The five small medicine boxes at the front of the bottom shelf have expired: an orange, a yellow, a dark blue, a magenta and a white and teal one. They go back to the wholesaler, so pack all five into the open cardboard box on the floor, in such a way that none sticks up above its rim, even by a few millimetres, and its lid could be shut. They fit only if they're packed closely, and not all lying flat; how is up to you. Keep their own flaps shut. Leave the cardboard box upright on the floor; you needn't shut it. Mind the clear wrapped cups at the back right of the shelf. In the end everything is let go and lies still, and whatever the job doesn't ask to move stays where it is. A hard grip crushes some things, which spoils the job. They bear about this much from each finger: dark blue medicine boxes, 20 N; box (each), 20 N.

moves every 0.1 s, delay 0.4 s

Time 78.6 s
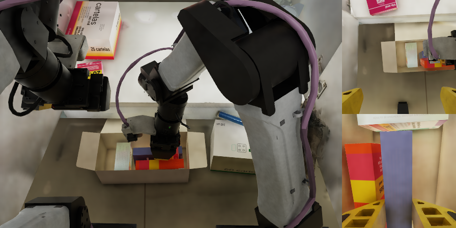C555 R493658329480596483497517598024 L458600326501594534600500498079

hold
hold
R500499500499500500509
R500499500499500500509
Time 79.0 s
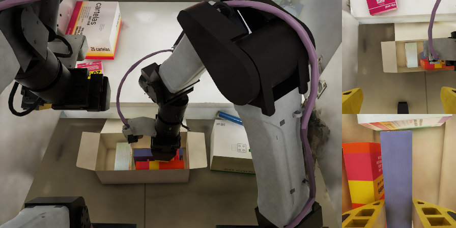C555 R493659329480596483498517598024 L458600326501594534600500498079

R500499500499500500506
hold
hold
hold
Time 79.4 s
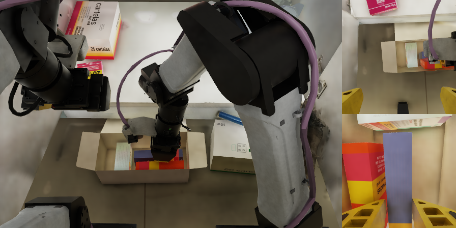C555 R493659329480596483498517598032 L458600326501594534600500498079

hold
hold
R499499502
R499497503
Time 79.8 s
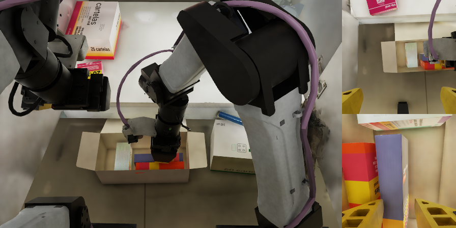C555 R493659329480596482498518598032 L458600326501594534600500498079

R499492504
R499488504
R499477505
R500466507
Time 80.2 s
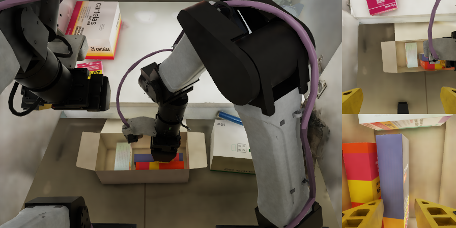C555 R493658329481596482498518598032 L458600326501594534600500498079

R500454509
R501445510503499502500
R502450509502499502500
R503460504
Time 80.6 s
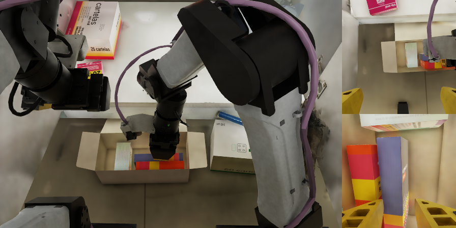C555 R493656329482596480498520598032 L458600326501594534600500498079

R505476500
R504486497
R503489498
R501490502
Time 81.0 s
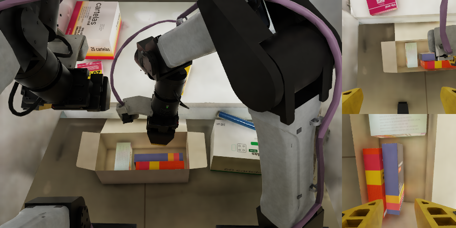C555 R492643333480596482498518598032 L458600326501594534600500498079

R500490503503499502500
R499490504503499502500
R499491504503500502500
R499494503
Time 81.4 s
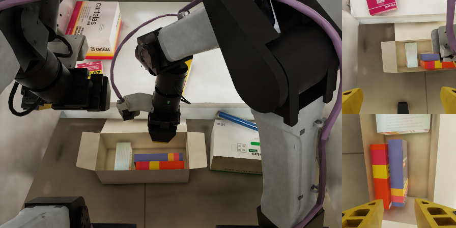C555 R493641332482596479498521598032 L458600326501594534600500498079

R500497502
hold
hold
hold
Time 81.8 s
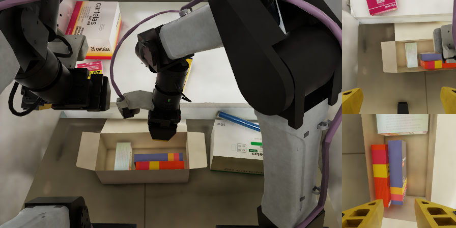C555 R493639332481596481497519598032 L458600326501594534600500498079

R500500502501503500540
R500499503501505500540
R501497508503512501530
R502495512504518501510
R503495515505524501506
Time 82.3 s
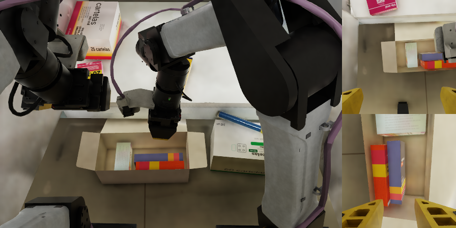C555 R493638333481596482498518598049 L458600326501594534600500498079

R503495516506527500500
R504497517506528500500
R504497519506529499500
R505497521507530499500
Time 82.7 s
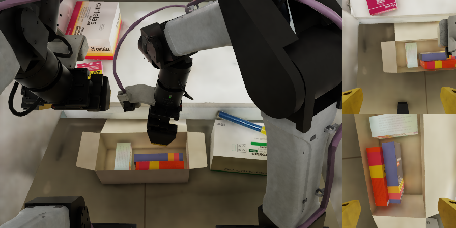C555 R493636335478597486507516598080 L458600326501594534600500498079

R505497522507531499500
R506497521507531499500
R506496522507531499500
R506496523508531500500
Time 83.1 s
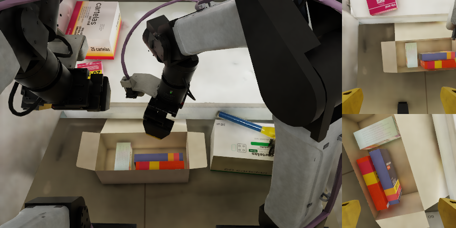C555 R494634339475597497534512593080 L458600326501594534600500498079

R507495524508531500500
R507495524508531500500
R507495524509531500500
R507495524509532499500
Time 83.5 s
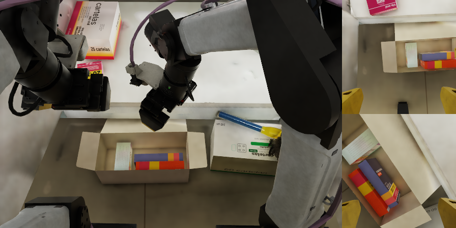C555 R495632343476597507558508581080 L458600326501594534600500498079

R507494524509532499500
R507493525509532500500
R505492525510531500500
R503489527511531500500
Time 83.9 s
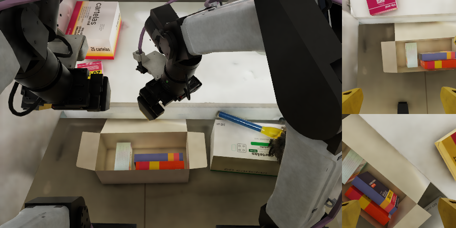C555 R497630348479596517575505566080 L458600326501594534600500498079

R502487528512531500500
R501486530513531501500
R502488529512531501500
R503490527511530500500
